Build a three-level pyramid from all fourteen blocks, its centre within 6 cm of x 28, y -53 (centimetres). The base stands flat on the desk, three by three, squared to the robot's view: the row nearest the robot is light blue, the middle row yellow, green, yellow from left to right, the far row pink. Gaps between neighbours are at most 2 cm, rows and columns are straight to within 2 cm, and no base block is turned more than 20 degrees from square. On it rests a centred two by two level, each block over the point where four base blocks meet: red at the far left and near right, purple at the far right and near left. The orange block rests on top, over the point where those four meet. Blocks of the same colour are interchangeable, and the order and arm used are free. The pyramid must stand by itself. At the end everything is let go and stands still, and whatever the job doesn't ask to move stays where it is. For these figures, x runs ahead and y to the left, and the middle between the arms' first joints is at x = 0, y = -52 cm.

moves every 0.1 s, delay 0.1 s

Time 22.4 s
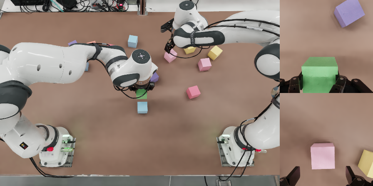C569 R555734415501600501579499561086e617612328 L502726337501600497600500502054e406599298

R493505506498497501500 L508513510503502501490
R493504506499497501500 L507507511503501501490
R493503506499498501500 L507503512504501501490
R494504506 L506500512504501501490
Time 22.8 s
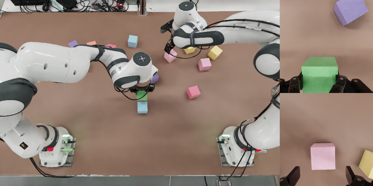C569 R555734415501600501579499562086e617613328 L502729336500600497600500502054e407600300

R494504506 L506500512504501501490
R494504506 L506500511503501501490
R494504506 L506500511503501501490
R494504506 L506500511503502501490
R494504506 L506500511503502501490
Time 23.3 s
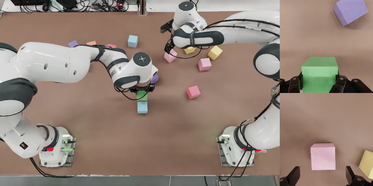C569 R554734416501600501579499562086e617613329 L502729336500600497600500502054e407601300

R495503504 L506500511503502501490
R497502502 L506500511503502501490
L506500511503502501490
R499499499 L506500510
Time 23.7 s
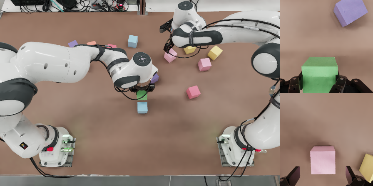C569 R554736417500600501578499562086e617615330 L502729338500600498600500501054e407601300

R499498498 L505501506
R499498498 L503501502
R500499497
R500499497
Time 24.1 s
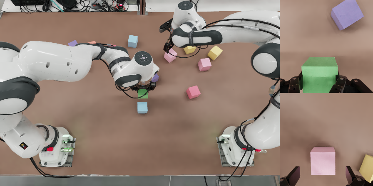C569 R553735417500600501578499563086e617615330 L504729339501600499600499500054e408601301

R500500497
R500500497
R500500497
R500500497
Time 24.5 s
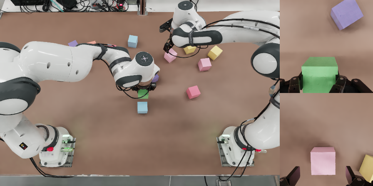C569 R553735417500600501578499563086e617615330 L504729339500600500600500501054e409602301

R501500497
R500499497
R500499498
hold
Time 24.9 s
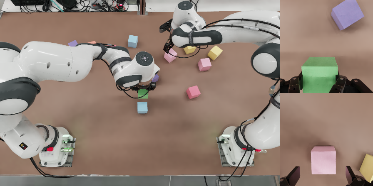C569 R553735417500600500578500563086e617615330 L504729339499600500600501501054e409602301

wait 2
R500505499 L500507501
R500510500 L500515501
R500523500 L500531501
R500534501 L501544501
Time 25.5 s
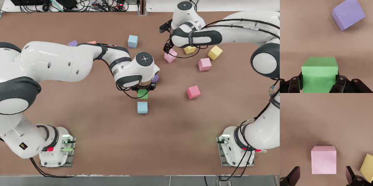C569 R553737416501600499578500563086e616616331 L503732340498600500600502501054e410603302

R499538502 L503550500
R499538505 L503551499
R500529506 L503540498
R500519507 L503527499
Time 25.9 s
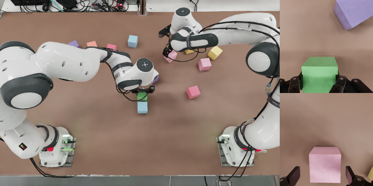C569 R553748415500600497577502564086e615620334 L503746339497600499600503501054e414607307

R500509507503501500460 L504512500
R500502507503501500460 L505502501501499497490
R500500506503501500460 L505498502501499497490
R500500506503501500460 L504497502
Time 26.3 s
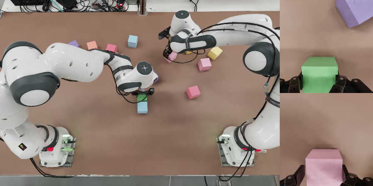C569 R553750415500600497577502563056e615622336 L503750339498600499600502501054e417610308

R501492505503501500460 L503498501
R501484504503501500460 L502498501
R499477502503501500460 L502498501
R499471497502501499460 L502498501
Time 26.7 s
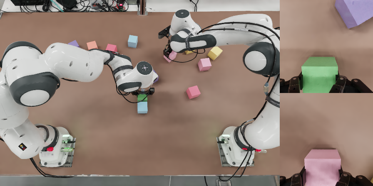C569 R552748417499600498577502563055e615621335 L503750339498600499600502501054e417610308

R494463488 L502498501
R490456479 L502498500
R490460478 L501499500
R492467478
